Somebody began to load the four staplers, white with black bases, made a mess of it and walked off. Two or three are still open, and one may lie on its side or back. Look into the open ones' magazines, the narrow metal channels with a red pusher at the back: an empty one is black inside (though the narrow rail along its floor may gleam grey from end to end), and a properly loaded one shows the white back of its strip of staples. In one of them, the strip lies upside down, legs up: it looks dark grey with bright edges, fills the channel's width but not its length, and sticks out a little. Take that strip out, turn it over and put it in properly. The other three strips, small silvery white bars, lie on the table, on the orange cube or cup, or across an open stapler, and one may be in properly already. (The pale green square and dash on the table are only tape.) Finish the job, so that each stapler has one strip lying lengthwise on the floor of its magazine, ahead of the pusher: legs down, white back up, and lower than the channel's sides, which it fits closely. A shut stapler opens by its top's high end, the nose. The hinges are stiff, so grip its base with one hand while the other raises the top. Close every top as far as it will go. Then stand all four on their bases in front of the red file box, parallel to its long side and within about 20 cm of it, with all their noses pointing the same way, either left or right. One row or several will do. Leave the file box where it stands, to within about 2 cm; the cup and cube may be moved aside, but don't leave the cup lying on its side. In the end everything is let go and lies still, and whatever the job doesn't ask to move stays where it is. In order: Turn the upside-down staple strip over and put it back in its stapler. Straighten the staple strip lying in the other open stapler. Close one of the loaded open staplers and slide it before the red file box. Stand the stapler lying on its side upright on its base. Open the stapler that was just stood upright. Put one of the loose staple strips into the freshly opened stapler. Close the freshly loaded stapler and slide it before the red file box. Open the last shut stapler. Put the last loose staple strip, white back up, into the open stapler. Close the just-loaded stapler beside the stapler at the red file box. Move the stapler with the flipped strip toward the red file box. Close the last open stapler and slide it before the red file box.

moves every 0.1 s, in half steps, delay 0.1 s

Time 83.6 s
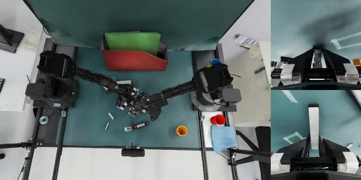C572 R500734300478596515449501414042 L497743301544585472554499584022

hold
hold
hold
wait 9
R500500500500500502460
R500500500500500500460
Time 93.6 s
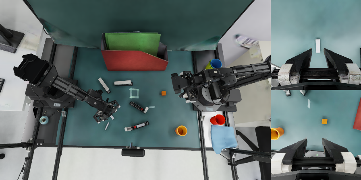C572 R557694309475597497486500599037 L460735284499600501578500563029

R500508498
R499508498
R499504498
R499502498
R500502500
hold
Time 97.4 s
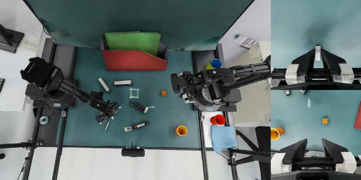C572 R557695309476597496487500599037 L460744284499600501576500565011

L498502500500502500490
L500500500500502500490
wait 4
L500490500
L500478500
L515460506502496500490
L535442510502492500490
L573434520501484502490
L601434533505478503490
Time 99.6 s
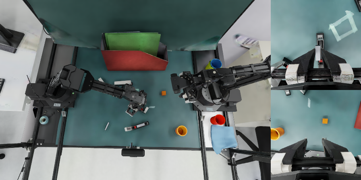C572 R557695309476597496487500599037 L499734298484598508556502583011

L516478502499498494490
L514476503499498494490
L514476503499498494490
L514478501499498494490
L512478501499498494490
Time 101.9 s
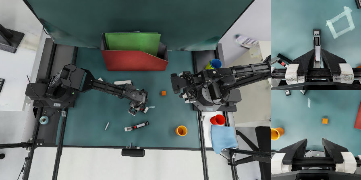C572 R557695309476597497487500599037 L502733299490599507553499585011

L489522502501500506490
L491520502
L494514501
L496508499
L498504500
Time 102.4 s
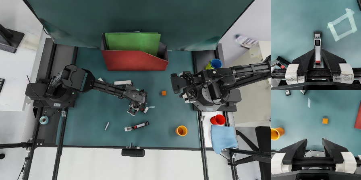C572 R557695309476597497487500599037 L500736299487599507552500585011

hold
hold
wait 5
L500498498500500500514
L500500498500500500509
L500500500500500500506
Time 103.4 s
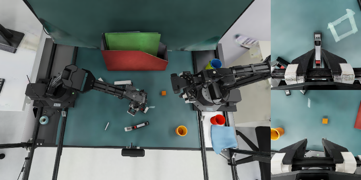C572 R557695309476597497487500599037 L500736299487599508552500585020

hold
hold
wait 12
R491504494504504501500 L500492502
R484506490506506499500 L498484501
R467514475510512500500 L491464504500508500500
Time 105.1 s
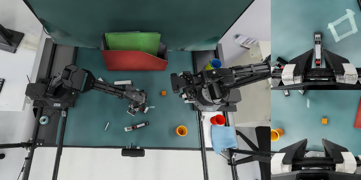C572 R556696309476597498489499599037 L500736299487599508552501585020

R450518467515518506500 L482448506498516500500
R432522457518526512500 L465436510496538501500
R424524451520530519500 L450434512491556502500
R418524449518532527500 L437440514489574503500
R418524449515534532500 L429444514487586503500
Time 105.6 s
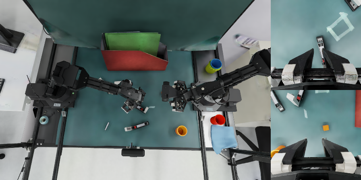C572 R543703301472594517516487598037 L492726300486599507578506562020

R416524449509532537500 L424450517487590503500
R416524447507532541500 L422452516485590501500
R424520451501526539500 L425454519486590499500
R431516454497522538500 L423456518488590497500
R446506466497514530500 L423458518489590495500
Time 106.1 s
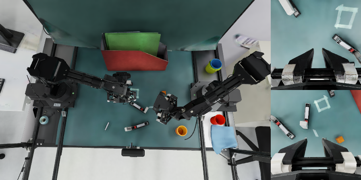C572 R527711291454584530545493589037 L475716304489599505599511491020

R461500476497508522500 L424458517489590493500
R479492485499502514500 L426460517490590489500
R488488489500500508500 L426460517493590488500
R494486492 L426464517496590485500
R496488493 L424464517498590483500
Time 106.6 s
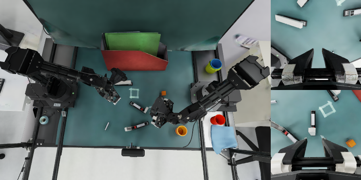C572 R523712288449581531550498587037 L458707308499600502566502425020

R497486495 L426466515499592479500
R497486495 L428466516502590476500
R497488495 L435470515504582474500
R499490498 L437474514509576473500
R498492500 L454484510507556479500
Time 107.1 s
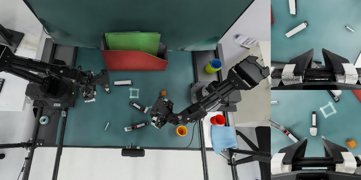C572 R522712288448580531549498587037 L444698311517599497507496400020

R500494500 L469492507506538485500
R498494500 L487500503504520493500
R500498500 L497506503502508499500
L504510501
L504510501
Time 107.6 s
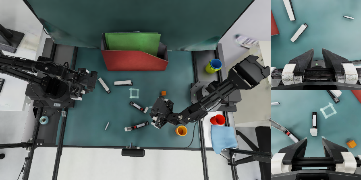C572 R522711288447579530549499587037 L439695312526596495484500401020

L504508501
L506508501
L504508501
L502506500
L501504502
hold
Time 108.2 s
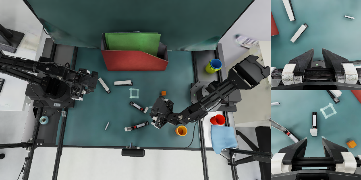C572 R522711288447579530549499587037 L439696312525597496484500401020

hold
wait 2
R496508501
R489516502
R482532508
R474544512500504498500
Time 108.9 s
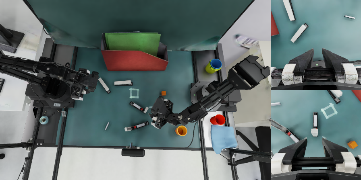C572 R521711287447579530548500588037 L439696312525597496484500401020

R475546519
R475542519
R480530516
R487524513
R491516510
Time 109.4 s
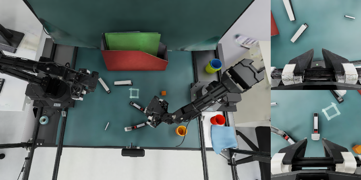C572 R517719289447579530549500587037 L439696312525597496484500401020

R496514509
R496508507
R497506505
R499508506
R499508506
R499506506
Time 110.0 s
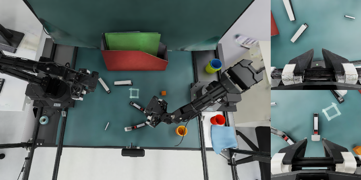C572 R516719289447579530549500587037 L439696312525597496484500401020

R497502503
hold
hold
R500500500500500500462
R500500500500500500462
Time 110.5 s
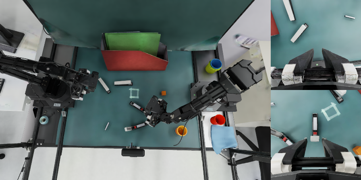C572 R516720290448580531550499587030 L439696312525597496484500401020

R500500500500500500477
R500500502500500500480
R500500500500500500480
R500500500500500500480
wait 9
R500504500
R493506504493500488490
R483510510485500476490
R478516515479500466490
